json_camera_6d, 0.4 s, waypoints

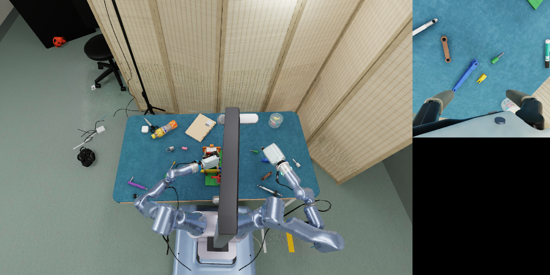R 357 103 1239, 5 18 98, -56 -81 18, 71, tips -5 52 135, -4 141 143, -12 86 85, -30 86 81, -49 91 78. L 33 109 1372, 2 -49 87, 100 1 -1, 65, tips -8 55 136, -8 139 145, 5 86 85, 23 87 81, 41 93 78. Camera 1403, -1 -49 -87
{"right": {"position": [0.357, 0.103, 1.239], "rotation": [-0.828, 0.557, -0.058, -0.558, -0.810, 0.180], "gripper": 0.071, "thumb": [-0.005, 0.052, 0.135], "index": [-0.004, 0.141, 0.143], "middle": [-0.012, 0.086, 0.085], "ring": [-0.030, 0.086, 0.081], "little": [-0.049, 0.091, 0.078]}, "left": {"position": [0.033, 0.109, 1.372], "rotation": [0.008, -0.871, -0.491, 1.000, 0.015, -0.010], "gripper": 0.065, "thumb": [-0.008, 0.055, 0.136], "index": [-0.008, 0.139, 0.145], "middle": [0.005, 0.086, 0.085], "ring": [0.023, 0.087, 0.081], "little": [0.041, 0.093, 0.078]}}

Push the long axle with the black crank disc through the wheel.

{"right": {"position": [0.357, 0.103, 1.239], "rotation": [-0.828, 0.558, -0.058, -0.558, -0.810, 0.180], "gripper": 0.076, "thumb": [-0.005, 0.053, 0.135], "index": [-0.004, 0.140, 0.143], "middle": [-0.012, 0.086, 0.085], "ring": [-0.030, 0.086, 0.081], "little": [-0.049, 0.091, 0.078]}, "left": {"position": [0.033, 0.114, 1.381], "rotation": [0.004, -0.872, -0.489, 1.000, 0.012, -0.013], "gripper": 0.021, "thumb": [-0.008, 0.055, 0.136], "index": [-0.008, 0.139, 0.145], "middle": [0.005, 0.086, 0.085], "ring": [0.023, 0.087, 0.081], "little": [0.041, 0.093, 0.078]}}
